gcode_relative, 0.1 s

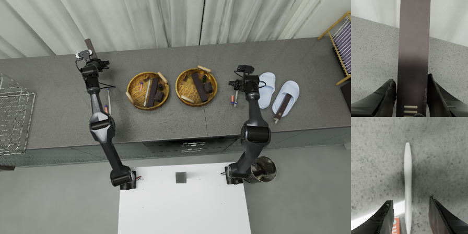R 448 -363 65, 37 -11 -92, -28 -96 0, 33. L 618 433 131, 73 22 -65, 29 -96 1, 27. Camera -43 -8 1017, 33 2 -94, -5 -100 -3

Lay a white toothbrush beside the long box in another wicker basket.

T1 G91 G1 X0.2 Y0.4 Z-1.5 A0.0 B0.0 C0.0 S32.2
T2 G91 G1 X0.0 Y0.0 Z0.0 A0.0 B0.0 C0.0 S25.2
